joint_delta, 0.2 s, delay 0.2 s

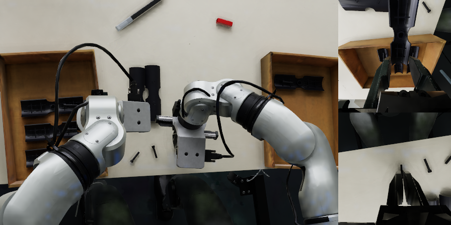R joints -91 -9 112 44 25 -40 69, 204 22 12, -44 3 -90, 7 100 -1, 2. L joints -111 82 -110 -26 -37 45 -53, 240 195 92, 1 0 -100, -100 -2 -1, 32. Camera 161 223 847, 13 -21 -97, -2 -98 21

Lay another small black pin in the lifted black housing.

R449388459358624655481498 L500500500500500500500489
